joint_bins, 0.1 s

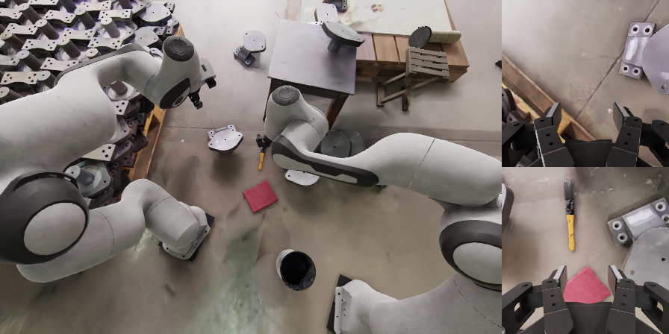R joints 9 38 56 -96 -34 115 17, 384 159 217, 0 1 -100, 22 -97 -1, 47. L joints -14 -28 27 -149 38 135 -21, 436 527 302, 22 30 -93, -55 -74 -37, 59. Camera 34 100 960, 31 14 -94, 40 -92 0

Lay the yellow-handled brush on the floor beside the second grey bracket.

128 128 128 128 128 128 128 141 128 128 128 128 128 128 128 178
